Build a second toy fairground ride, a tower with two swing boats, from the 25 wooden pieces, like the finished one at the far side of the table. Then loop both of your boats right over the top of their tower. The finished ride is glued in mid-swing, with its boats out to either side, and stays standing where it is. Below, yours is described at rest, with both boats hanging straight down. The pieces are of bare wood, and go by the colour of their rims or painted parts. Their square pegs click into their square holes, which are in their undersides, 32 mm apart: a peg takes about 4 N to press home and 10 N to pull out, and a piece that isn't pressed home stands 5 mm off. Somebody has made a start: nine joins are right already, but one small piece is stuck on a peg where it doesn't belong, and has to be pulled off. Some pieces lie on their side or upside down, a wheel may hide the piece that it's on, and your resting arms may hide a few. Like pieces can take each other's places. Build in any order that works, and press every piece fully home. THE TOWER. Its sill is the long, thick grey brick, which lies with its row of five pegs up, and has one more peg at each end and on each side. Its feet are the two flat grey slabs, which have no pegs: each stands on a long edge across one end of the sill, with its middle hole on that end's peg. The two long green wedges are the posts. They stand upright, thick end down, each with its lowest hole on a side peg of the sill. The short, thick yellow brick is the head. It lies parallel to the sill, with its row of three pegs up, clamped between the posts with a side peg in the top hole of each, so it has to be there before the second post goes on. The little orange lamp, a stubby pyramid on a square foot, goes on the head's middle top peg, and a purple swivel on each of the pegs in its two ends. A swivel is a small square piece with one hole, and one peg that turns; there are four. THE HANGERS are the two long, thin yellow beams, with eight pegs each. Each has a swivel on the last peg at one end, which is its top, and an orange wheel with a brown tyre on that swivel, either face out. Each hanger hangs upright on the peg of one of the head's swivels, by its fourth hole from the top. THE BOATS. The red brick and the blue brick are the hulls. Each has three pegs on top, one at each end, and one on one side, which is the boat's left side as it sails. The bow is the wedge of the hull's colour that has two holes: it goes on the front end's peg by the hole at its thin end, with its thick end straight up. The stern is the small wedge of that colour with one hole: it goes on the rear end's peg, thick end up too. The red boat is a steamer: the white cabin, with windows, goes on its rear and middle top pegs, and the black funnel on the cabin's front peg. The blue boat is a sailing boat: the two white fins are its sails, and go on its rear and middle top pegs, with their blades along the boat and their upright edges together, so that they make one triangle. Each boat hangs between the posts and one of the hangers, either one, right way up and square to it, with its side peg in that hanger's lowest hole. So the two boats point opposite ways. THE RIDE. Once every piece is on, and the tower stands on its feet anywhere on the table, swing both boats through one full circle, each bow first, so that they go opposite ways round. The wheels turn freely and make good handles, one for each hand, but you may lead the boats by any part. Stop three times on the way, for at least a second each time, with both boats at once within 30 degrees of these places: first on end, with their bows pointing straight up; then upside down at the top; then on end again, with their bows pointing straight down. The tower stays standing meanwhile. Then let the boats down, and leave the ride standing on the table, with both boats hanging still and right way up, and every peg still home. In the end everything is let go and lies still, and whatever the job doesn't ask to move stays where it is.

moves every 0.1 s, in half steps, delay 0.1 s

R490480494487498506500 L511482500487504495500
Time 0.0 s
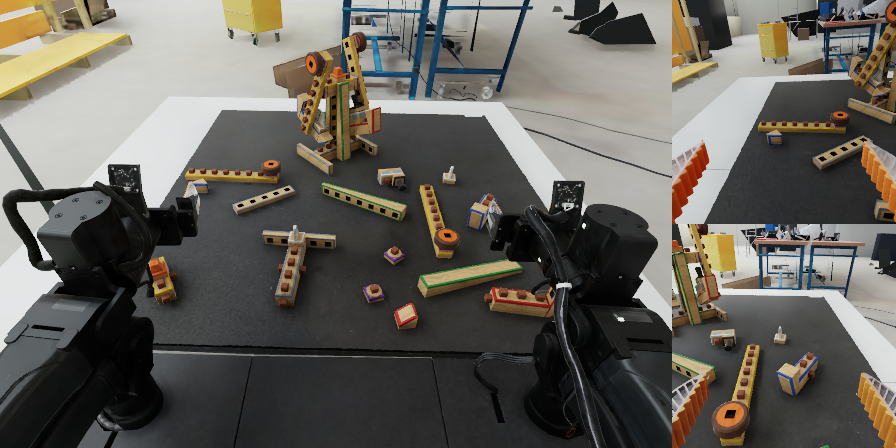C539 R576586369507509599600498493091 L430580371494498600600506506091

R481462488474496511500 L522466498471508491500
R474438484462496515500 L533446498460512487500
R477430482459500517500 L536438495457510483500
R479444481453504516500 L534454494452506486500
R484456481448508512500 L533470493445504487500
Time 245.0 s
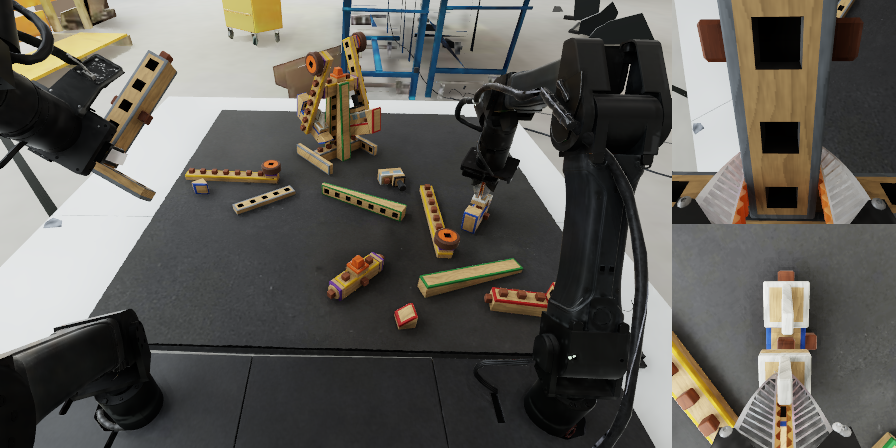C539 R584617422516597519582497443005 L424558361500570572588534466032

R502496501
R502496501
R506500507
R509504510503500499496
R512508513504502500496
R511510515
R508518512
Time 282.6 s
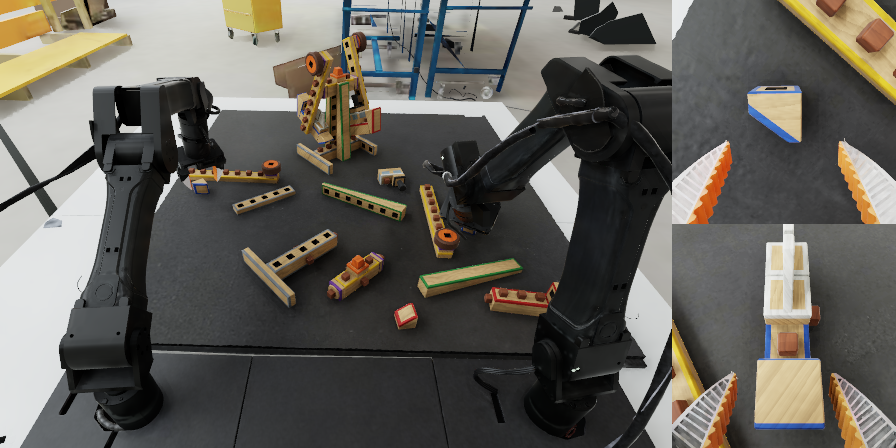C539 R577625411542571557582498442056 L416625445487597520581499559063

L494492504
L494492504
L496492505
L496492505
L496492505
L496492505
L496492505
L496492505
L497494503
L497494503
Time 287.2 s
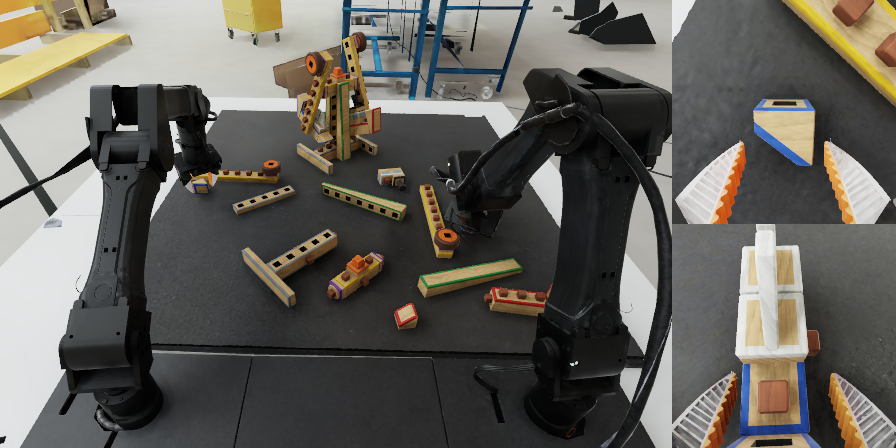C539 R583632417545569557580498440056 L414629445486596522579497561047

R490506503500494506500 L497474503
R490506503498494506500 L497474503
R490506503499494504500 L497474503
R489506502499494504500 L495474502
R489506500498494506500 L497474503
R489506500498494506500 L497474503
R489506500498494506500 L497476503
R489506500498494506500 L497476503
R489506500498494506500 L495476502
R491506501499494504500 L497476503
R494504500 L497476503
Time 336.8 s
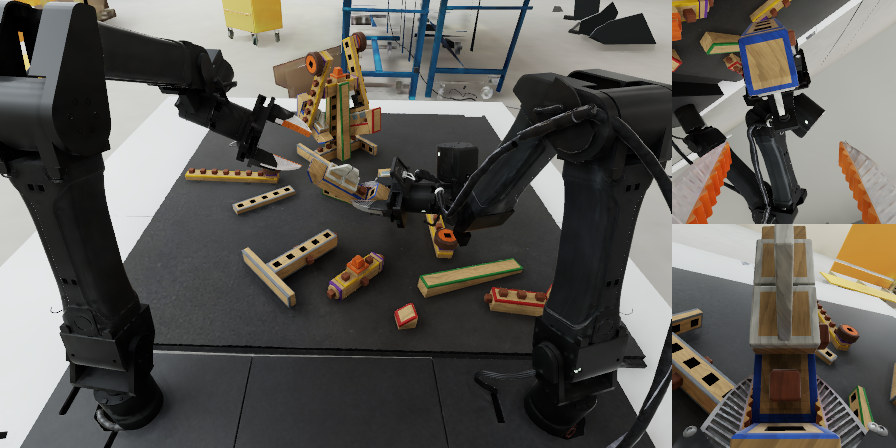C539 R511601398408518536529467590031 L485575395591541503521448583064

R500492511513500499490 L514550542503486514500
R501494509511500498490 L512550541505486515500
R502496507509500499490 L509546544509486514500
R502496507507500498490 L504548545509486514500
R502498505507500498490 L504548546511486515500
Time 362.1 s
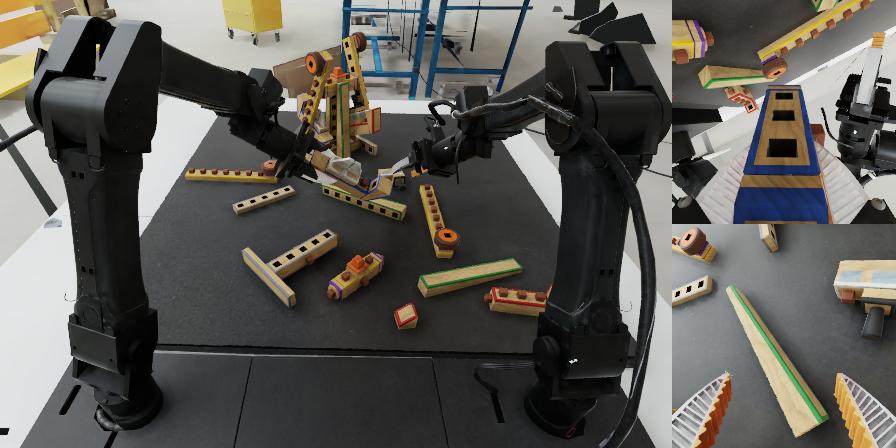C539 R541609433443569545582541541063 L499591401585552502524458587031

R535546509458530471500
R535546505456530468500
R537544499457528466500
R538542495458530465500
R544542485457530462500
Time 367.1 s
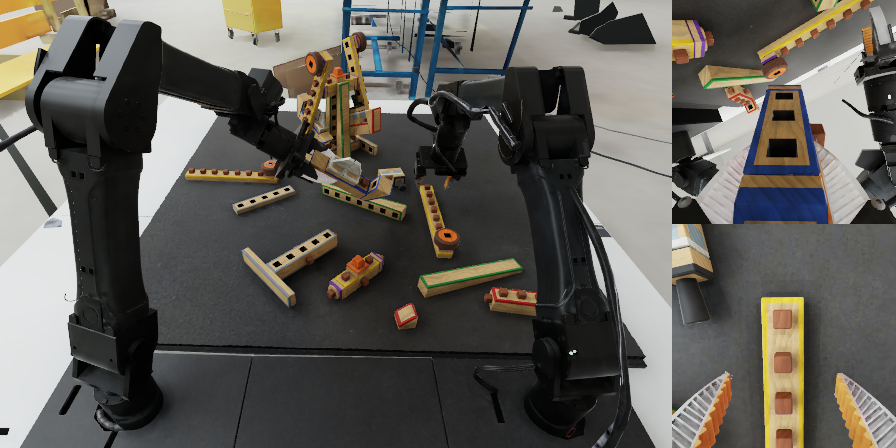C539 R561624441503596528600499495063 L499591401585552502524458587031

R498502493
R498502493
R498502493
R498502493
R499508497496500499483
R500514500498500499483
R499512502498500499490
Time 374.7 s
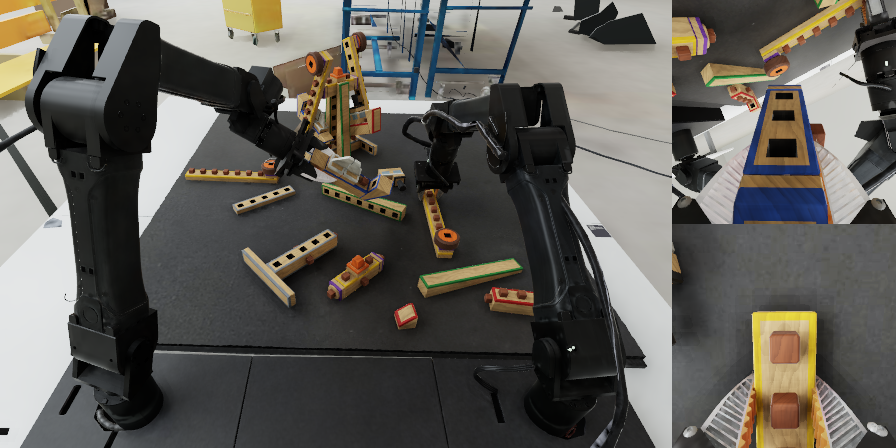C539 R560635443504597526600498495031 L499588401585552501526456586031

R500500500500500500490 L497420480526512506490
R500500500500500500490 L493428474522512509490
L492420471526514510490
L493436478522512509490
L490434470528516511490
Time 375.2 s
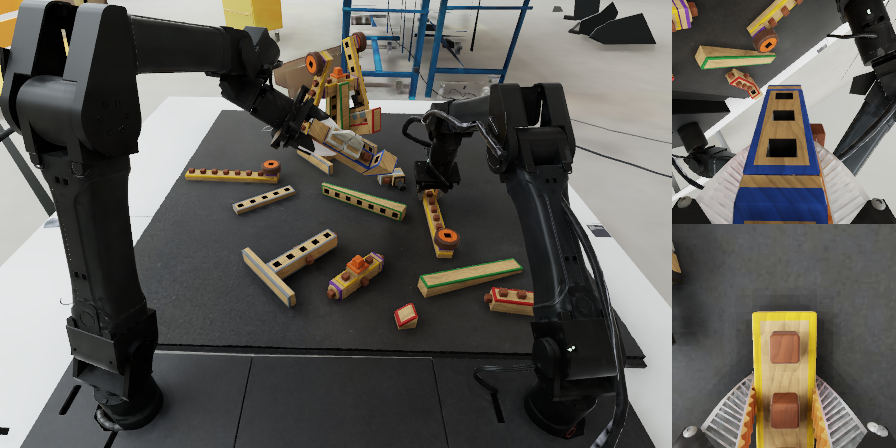C539 R560635443504597526600498495031 L499573398585553501533445577031

L487436461531520514490
L488446465529518513490
L487450461533522515490
L486456458536526518490
L486468458539532521490
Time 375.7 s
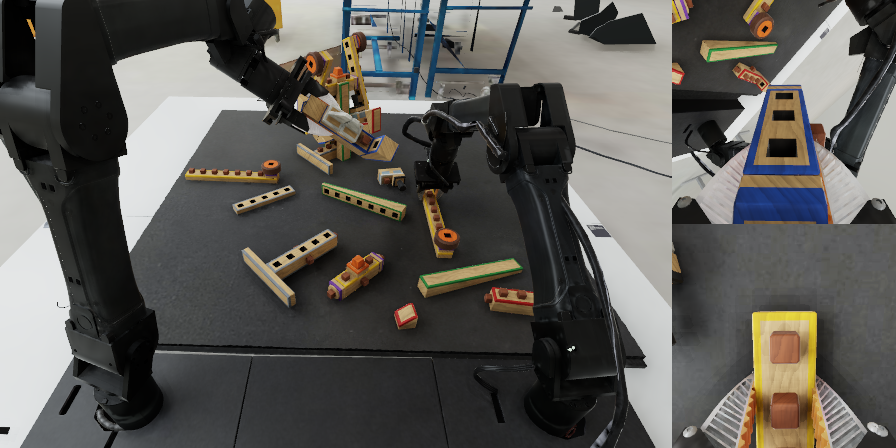C539 R560635443504597526600498495031 L498561392583556501543436564031

L486476458541534522490
L483486461541538522490
L482492463541540522490
L482498468541542522490
L482506469540542524490
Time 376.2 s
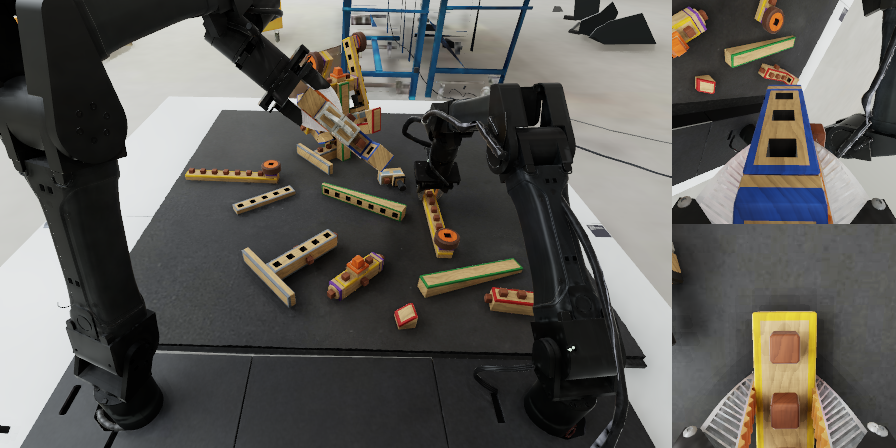C539 R560635443504597526600497495031 L497557385577564497560430538031

L482514474536544523490
L483518478536546523490
L485526483534548522490
L485538488530548522490
L489554496525548525490
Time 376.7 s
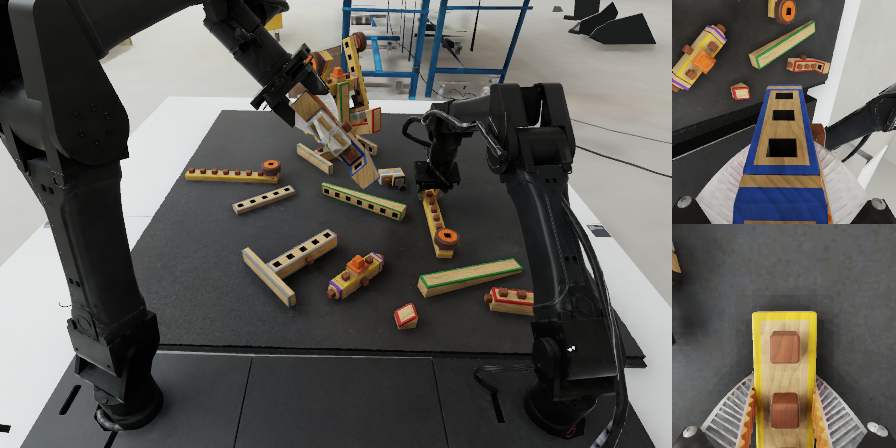C539 R560635443504597526600497495031 L496557380569572493572431505031

L492568503522548526490
L498586512519548524490
L497598518515548523490
L498610523511542521490
L500618523507538520490
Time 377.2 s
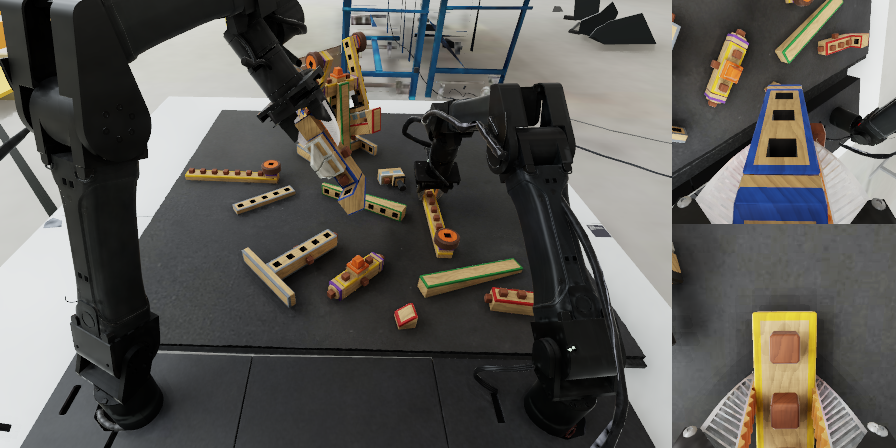C539 R560635443504597526600497495031 L496566380559579485576439477031

L500616522504534519490
L512614518504534517490
L523616513505534515490
L521600508504528512490
L512574507505520510490
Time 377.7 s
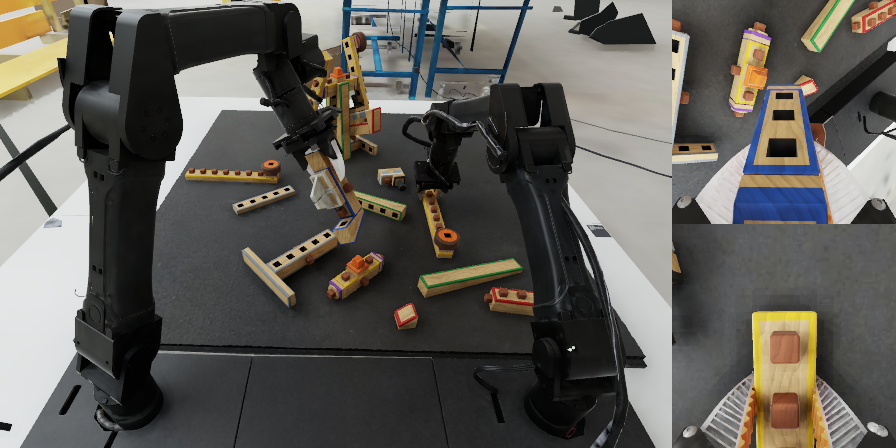C539 R560635443504597526600497495031 L499583381549583475574444462031

L500550511503510508490
L496538511503506508490
L493536508501506509490
L493536506501504509490
L493536506499504508490
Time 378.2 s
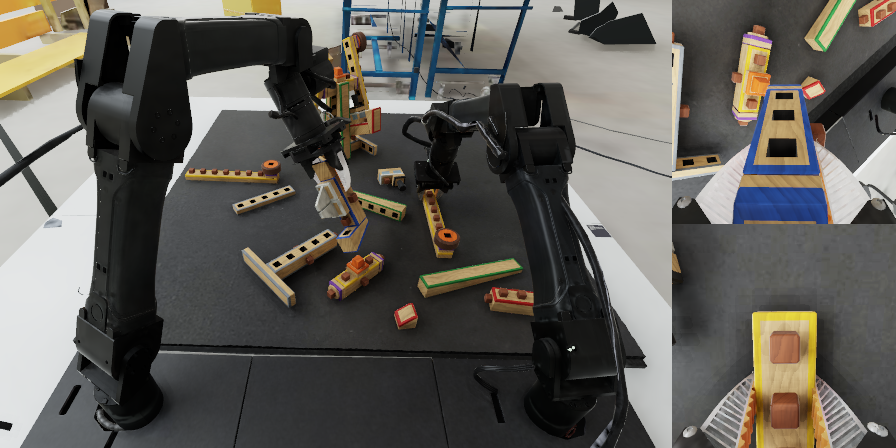C539 R560635443504597526600497495031 L501586382548584474572445457031

L493536506499504508490
L492534505498504510490
R500476500 L492534505498504510490
R499454502 L492536505498504510490
R502426501 L494534504499504508490
R505408491494500500490 L494534504499504508490
R505428481491500501490 L492534503498504510490
R520462471481502499490 L494534504498504510490
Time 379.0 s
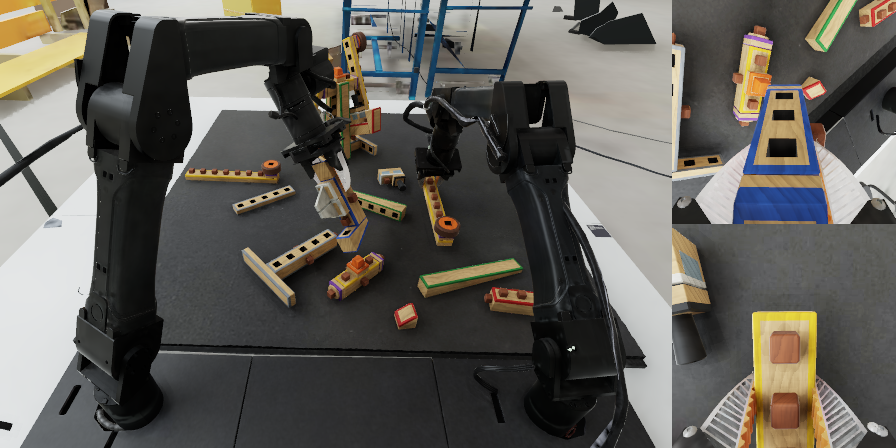C539 R560626447503595530600498495031 L501586382548584474572446457031

R534502462472502500490 L494534504499504508490
R550516459468502499490 L494534504499504508490
R565528452466502500490 L494534504499504508490
R564530462474502507490 L494534504499504508490
R550522483485502516490 L494534504499504508490
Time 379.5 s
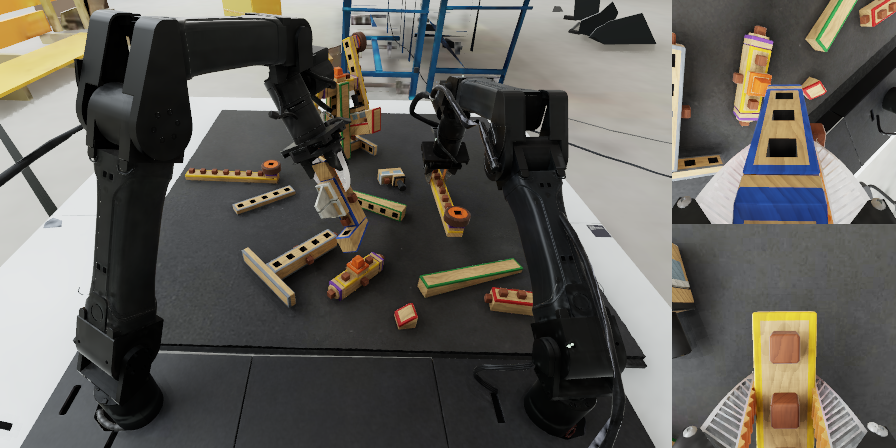C539 R566625447505597522600496495031 L501586382548584475572446456031

R536508505497504514490 L494532504497502507490
R528498522506506511490 L495526502497502507490
R502476511509510505490 L497514501
R482456497509514504490 L497504501
R466442487509516504490
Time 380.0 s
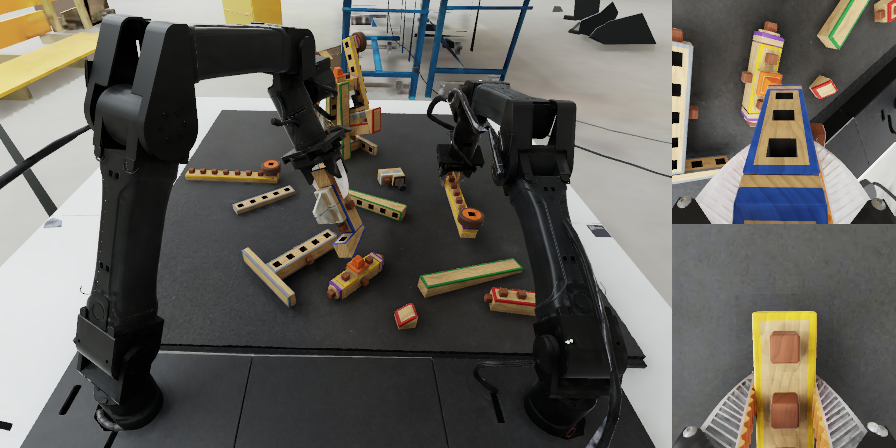C539 R574628449505597522600497491031 L500590383545585473573448456031

R456416485513518505490
R464404499516514504490
R470400501518514503490
R481414495516516502490
R483424487512516502490
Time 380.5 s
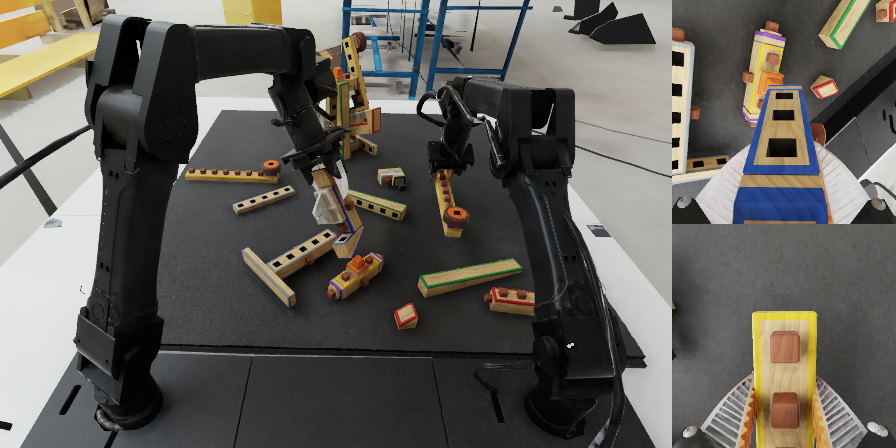C539 R567624446505597523599498486031 L500591383544586473573448456031

R487432491512514502490
R487432495512512502490
R488438491510512502490
R489438489510512502490
R490436488510510502490
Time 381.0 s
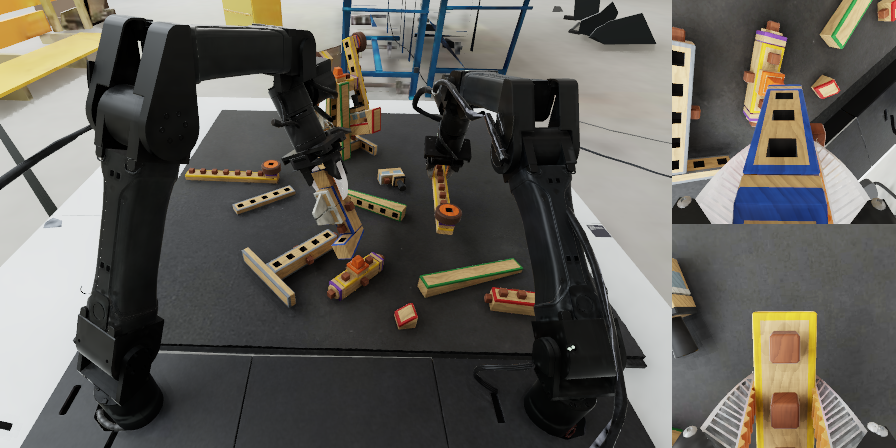C539 R564620445506597525598498482031 L500591383544586473573448456031

R489434489512510502490
R488434491512510502490
R490438492511510504490
R494442493509508504490
R498448493509508504490
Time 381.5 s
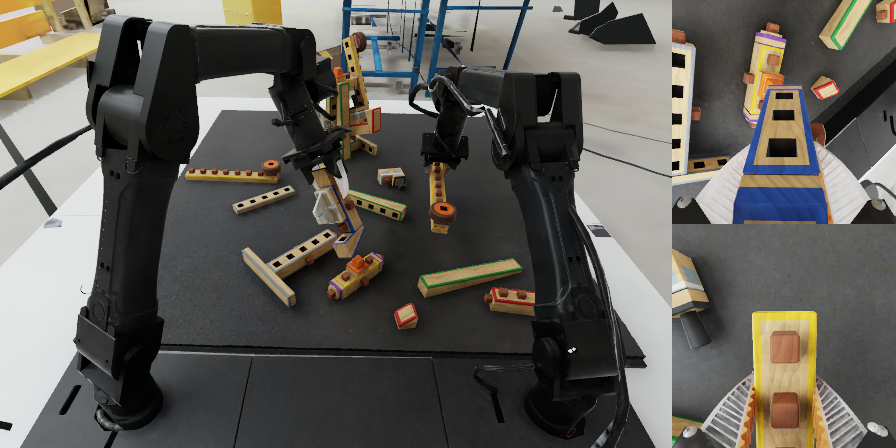C539 R562617444507596526598498480031 L500591383544586473573448456031

R500450494507508503490
R500450494507506503490
R500448496507506503490
R500448496507506503490
R500448496507506503490
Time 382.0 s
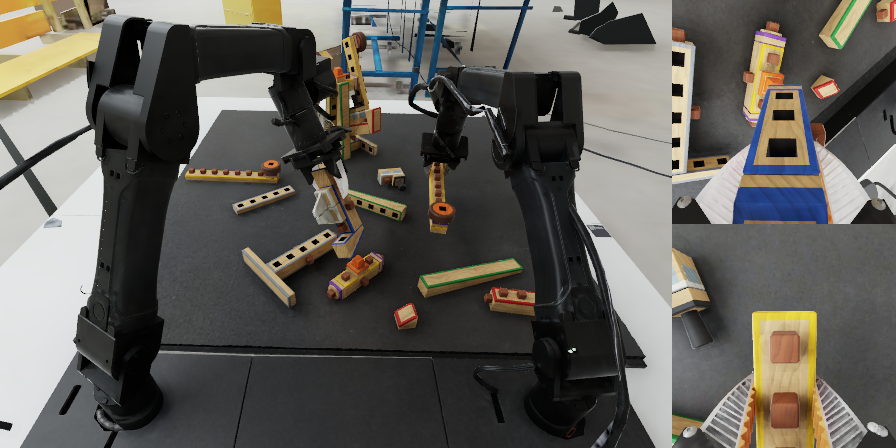C539 R562617444507596526598498480031 L500591383544586473573448456031

R500448496509506504490
R500448496507506503490
R500454496507504503490
R500464496506504502490
R500468494506504502490
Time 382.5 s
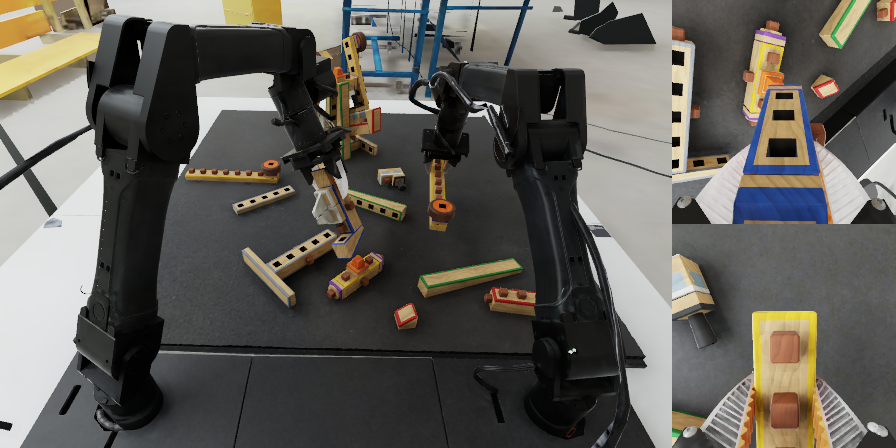C539 R562615444507596528598499479031 L500591383544586473573448456031

R500468496506504502490
R500468496506504502490
R499466497506504502490
R499466497506504502490
R499466497506504502490
R499466497506504502490
R499466497506504502490
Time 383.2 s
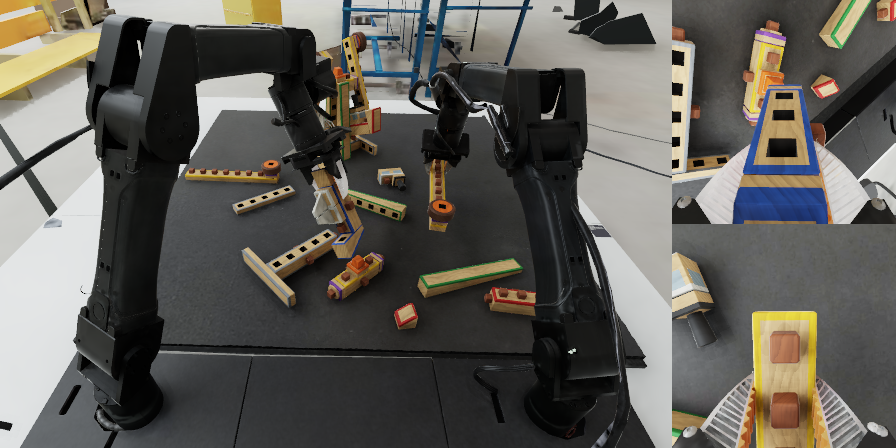C539 R562615443507596528598499478031 L500591383544586473573448456031

R500468496
R500480496
R500496494
R500510494
R500512494
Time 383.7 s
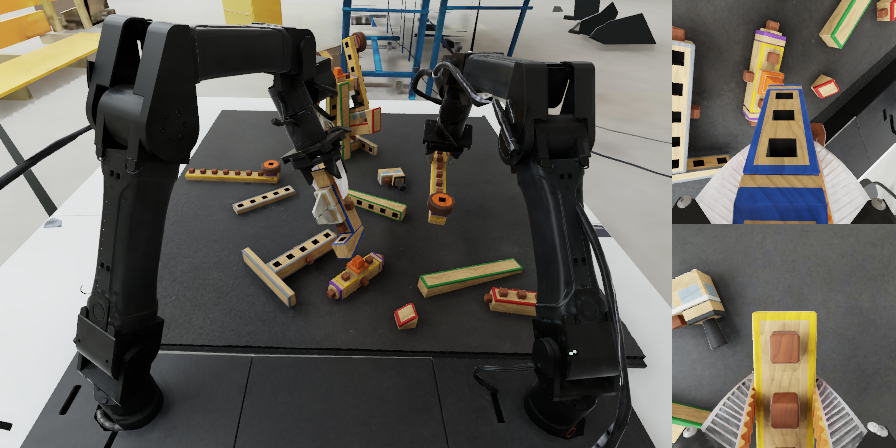C539 R562610444507595531597501477031 L500591383544586473573448456031

R500510496
R500510496
R488496487500502500490
R475482475502506501490
R465468467504508501490
R460454472510510502490
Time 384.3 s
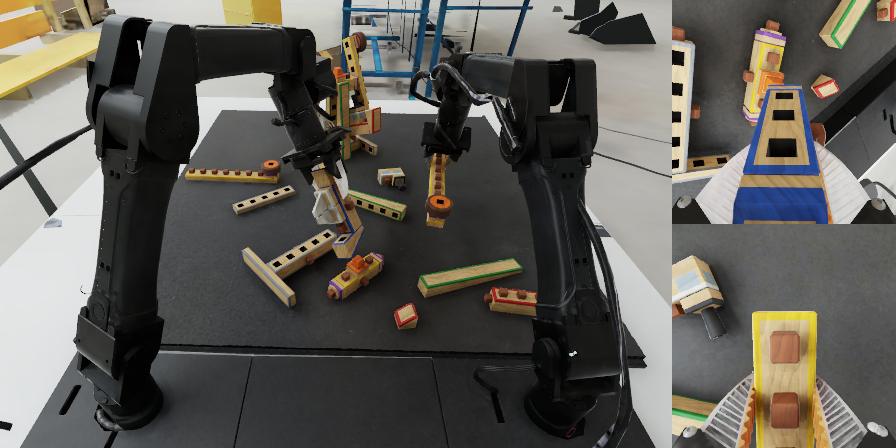C539 R560609441507595530597500476031 L500591383544586473573448456031

R463454473512514502490
R470462471512516502490
R473468470512516502490
R473470470512516502490
R473470470511516504490
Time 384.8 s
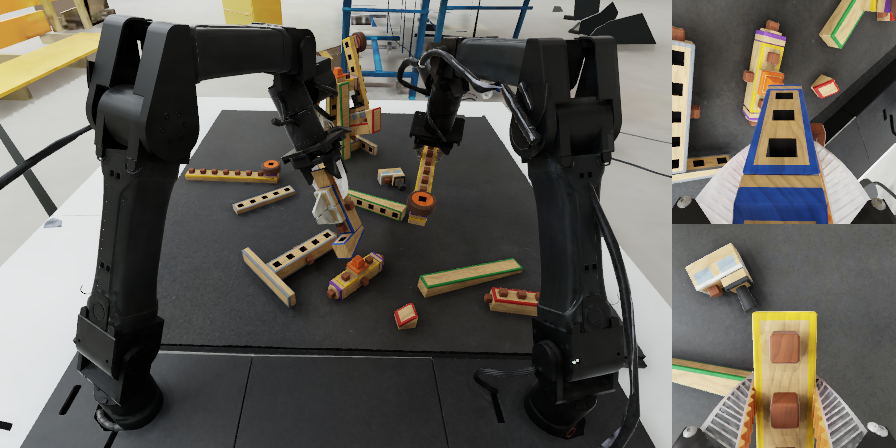C539 R552600433508593535595503470031 L500591383544586473573448456031

R474468468513516505490
R475472465513516505490
R476472463513516505490
R476474463515516506490
R478476464514516508490
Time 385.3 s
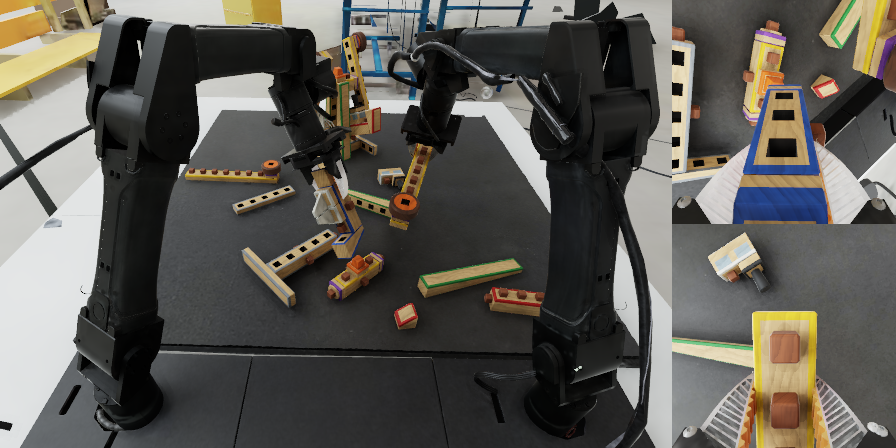C539 R546592423508591540593508463031 L500591383544586473573448456031

R480478462514518508490
R479478464513518509490
R481482461515518510490
R482484459515516510490
R484486457515516510490
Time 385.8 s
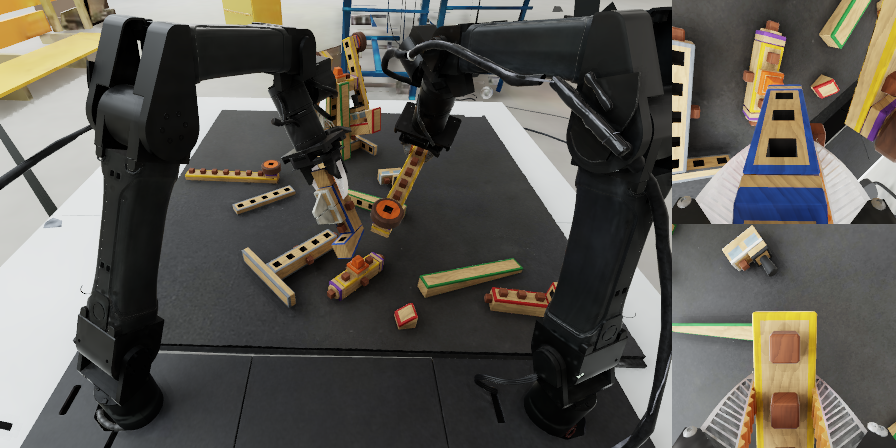C539 R541587412507589546589515457031 L500591383544586473573448456031

R483486459517518513490
R483490459517518513490
R484492457518518515490
R483494459517516517490
R485496460517516517490
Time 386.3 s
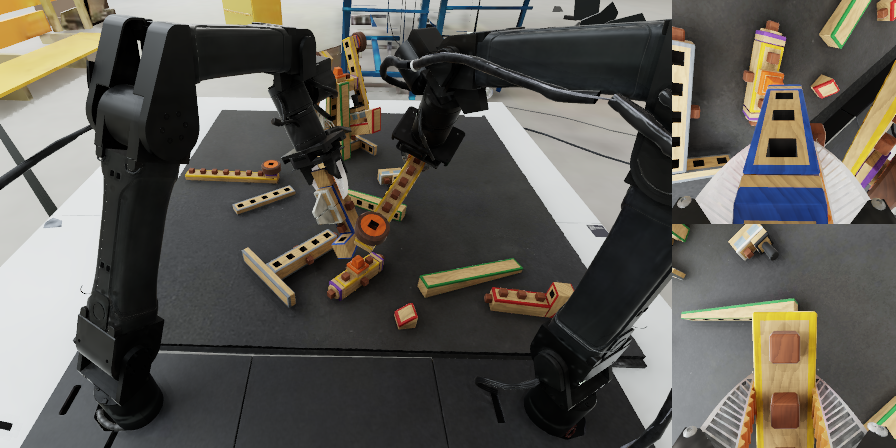C539 R538584399504585552584525452031 L500591383544586473573448456031

R487498463518516520490
R486500465518516520490
R484502468517514522490
R483502472517514522490
R482506474517512524490
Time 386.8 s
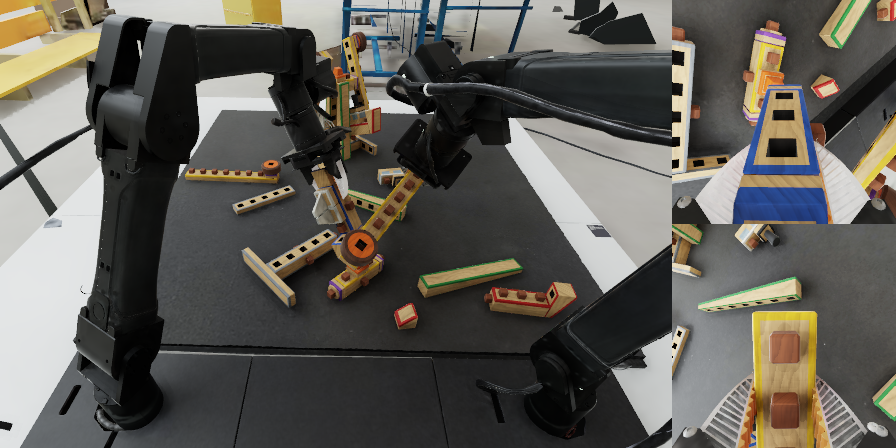C539 R536583387498581559577538450031 L500591383544586473573448456031

R484508475516512525490
R483508478516510525490
R479506481516510525490
R475504486515508527490
R475506488515506527490
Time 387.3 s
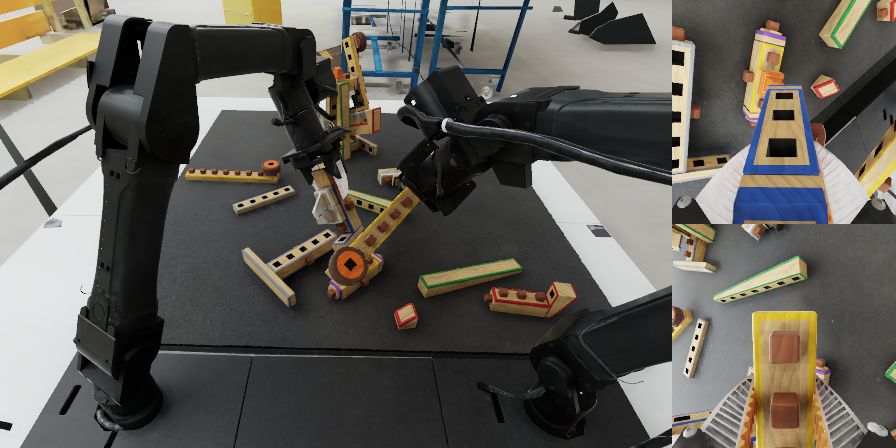C539 R534586378490576564570552450031 L500591383544586473573448456031

R474504490515506527490
R471504491513504527490
R468500494513502528490
R469500497513500528490
R465498495513498528490
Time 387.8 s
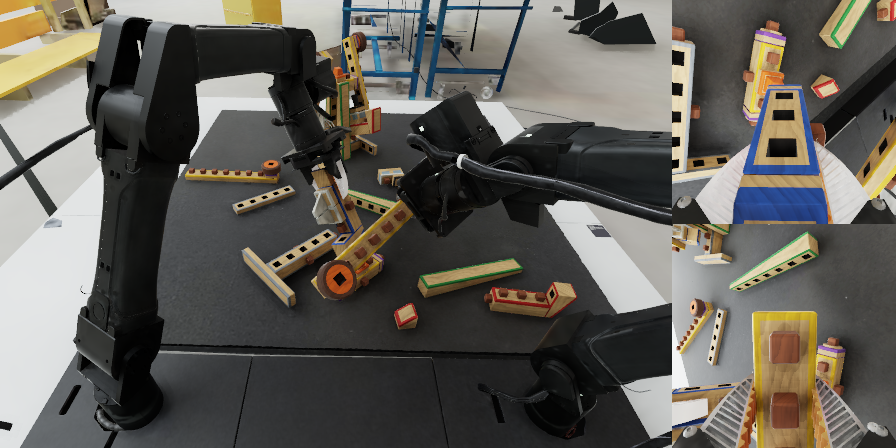C539 R531588372481570569561563453031 L500591383544586473573448456031

R461498496513496528490
R456494496512494530490
R456494496512492530490
R455490495511490532490
R452488492509488531490
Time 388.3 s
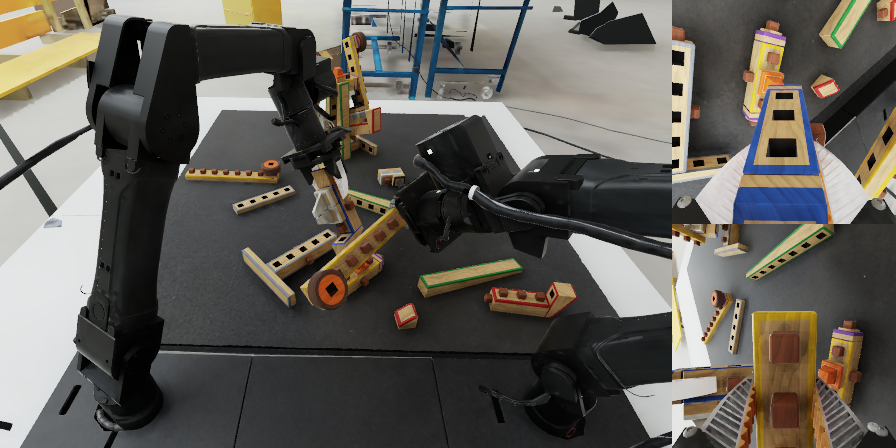C539 R527589369471563572554573457031 L500591383544586473573448456031

R448486491509486533490
R447486488509484533490
R449486487507484533490
R449484487507482533490
R446478490507480531490
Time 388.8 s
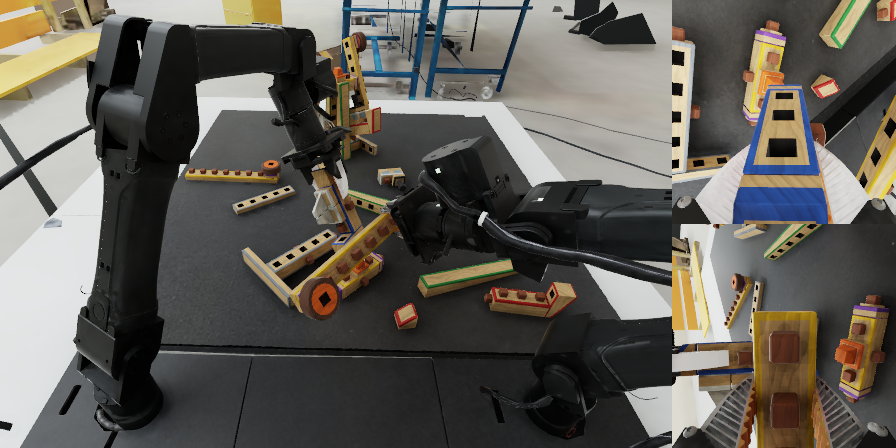C539 R523590366459556572546581463031 L500591383544586473573448456031

R443476491506476528490
R443480504505478521490
R446486513503482514490
R452496520502486507490
R455492521503488503490
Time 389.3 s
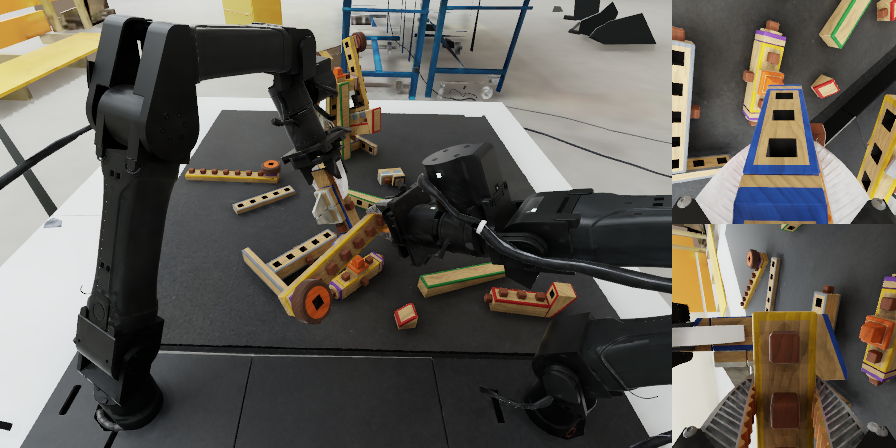C539 R517590365450552569542584466031 L500591383544586473573448456031

R456476524506488507490
R458468527510488508490
R459468529510488508490
R461474528509490505490
R464474527508490507490
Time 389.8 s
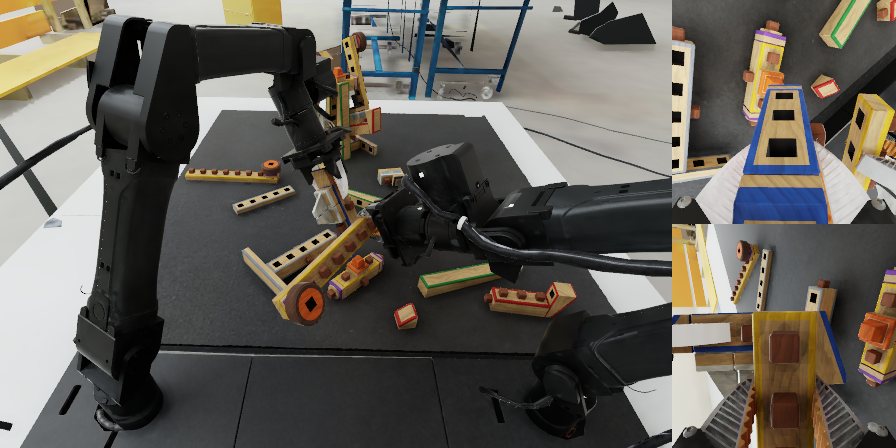C539 R514593367449555566545583465031 L500591383544586473573448456031

R468472522508490507490
R471470519510490508490
R472470517510492508490
R473472515508492507490
R475474516507492509490
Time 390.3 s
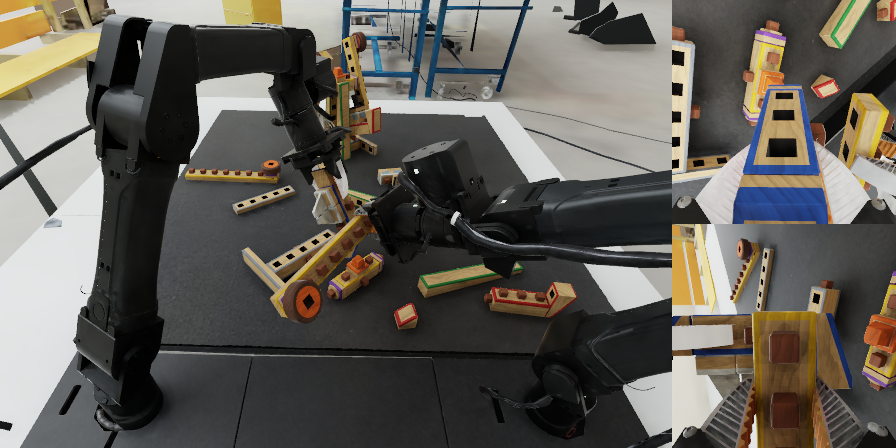C539 R513592368449555566545582466031 L500591383544586473573448456031

R473474515507492509490
R475474516508492507490
R475474516508492507490
R475476514508492507490
R475476516508492507490
R475476516508492507490
R475476516508492507490
R475476514508492507490
R475476514507492509490
R478476513505494508490
R480476512506494507490
R482478512506496507490
R483482511506496507490
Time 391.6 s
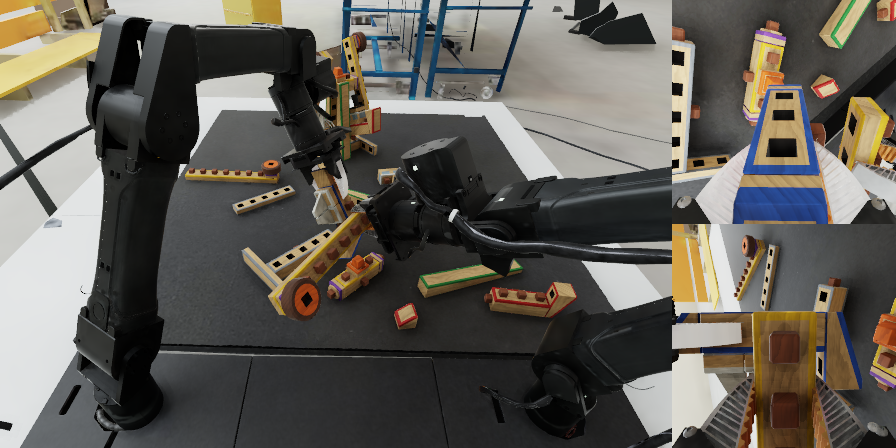C539 R511591369447554566545583468031 L500591383544586473573448456031

R485484511504496506490
R485484511504496506490
R486484509504496506490
R484484509504496506490
R484484509504496506490
R484484509504496506490
R484484509504496506490
R484484509504496506490
R486484508505496504490
R491486507505496504490
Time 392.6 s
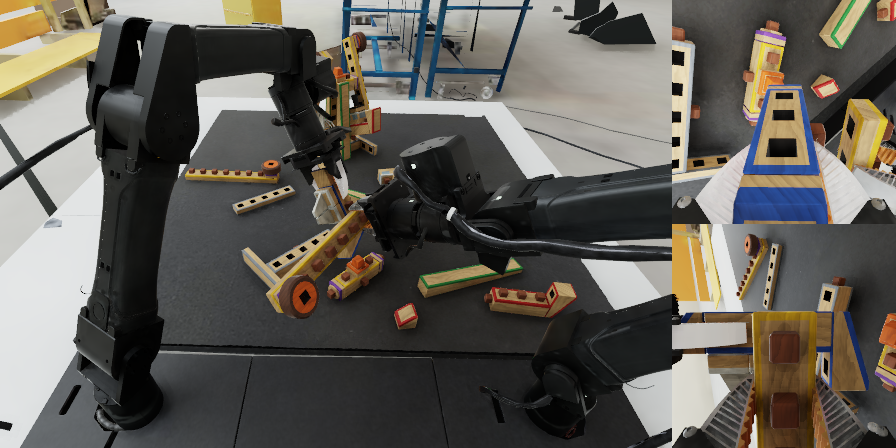C539 R510591369446553566544584468031 L500591383544586473573448456031

R494490504
R497496503
hold
hold
hold
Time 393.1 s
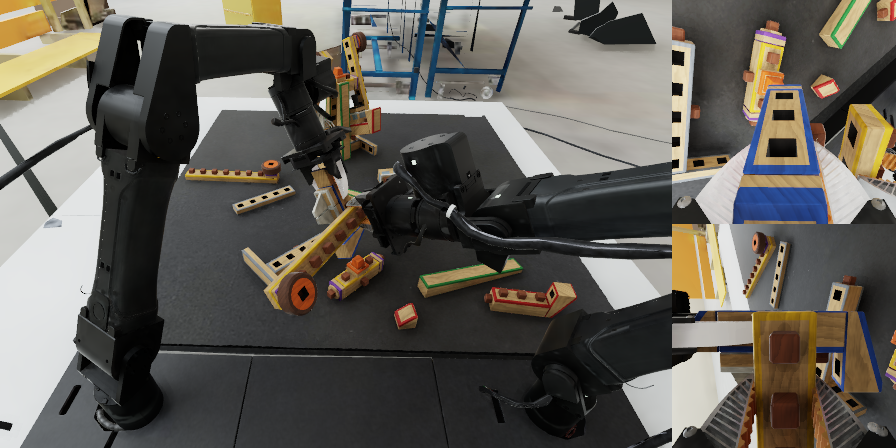C539 R509589370445551566543585470031 L500591383544586473573448456031

hold
R496502505
R492504505499500502490
R488506508
R486502508
R484500509498500506490
